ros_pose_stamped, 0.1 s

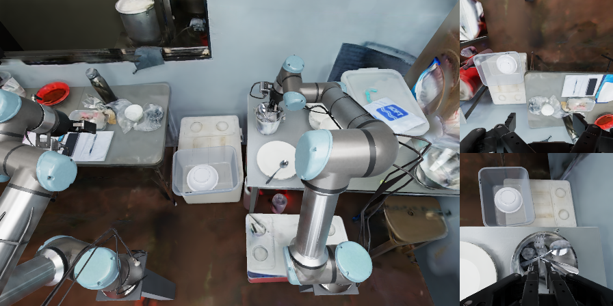R 695 -223 171, 20 15 -97, 98 -10 19, 13. L 382 461 424, 48 2 -88, 1 100 3, 88. Camera -133 -27 1054, 55 0 -84, -2 -100 -2
right_pose: {position: {x: 0.6946, y: -0.2226, z: 0.1706}, orientation: {x: 0.729, y: 0.672, z: 0.127, w: 0.015}}
right_gripper: {position: 0.0132}
left_pose: {position: {x: 0.3817, y: 0.4607, z: 0.4239}, orientation: {x: 0.006, y: 0.969, z: 0.012, w: 0.246}}
left_gripper: {position: 0.0876}

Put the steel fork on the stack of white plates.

right_pose: {position: {x: 0.7041, y: -0.2155, z: 0.1170}, orientation: {x: 0.739, y: 0.657, z: 0.145, w: 0.017}}
right_gripper: {position: 0.0135}
